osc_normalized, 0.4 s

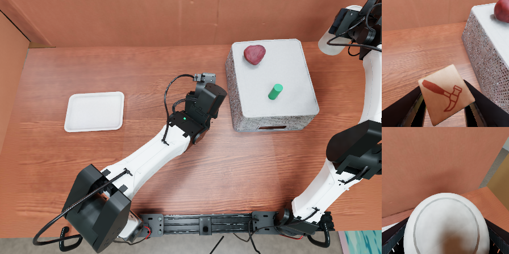R 583 -451 293, 80 -28 -53, -33 -94 0, 76. L 405 3 175, 78 -11 -61, -17 -99 -3, 41. Camera 68 37 784, 35 2 -94, -2 -100 -3

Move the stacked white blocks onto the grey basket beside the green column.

[0.000, 0.000, 0.000, 0.000, 0.000, 0.000, -0.43, -0.014, -0.284, 0.056, 0.000, 0.011, -0.188, 0.40]
